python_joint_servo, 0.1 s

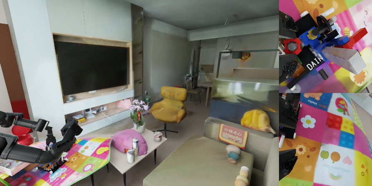R joints -55 -42 41 -91 -127 67 -56, 515 -129 239, 35 38 -86, 27 -92 -29, 46. L joints -82 32 -103 -89 24 18 -61, 418 32 115, -23 -34 -91, -87 50 3, 32. Camera -243 -1218 1021, 89 39 -24, 41 -91 0
right.servo_j([-0.962, -0.733, 0.712, -1.587, -2.216, 1.170, -0.979])
right.gripper.move(0.046)
left.servo_j([-1.440, 0.562, -1.804, -1.547, 0.418, 0.315, -1.060])
left.gripper.move(0.032)

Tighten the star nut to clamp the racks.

left.servo_j([-1.442, 0.519, -1.825, -1.438, 0.354, 0.109, -1.142])
left.gripper.move(0.000)
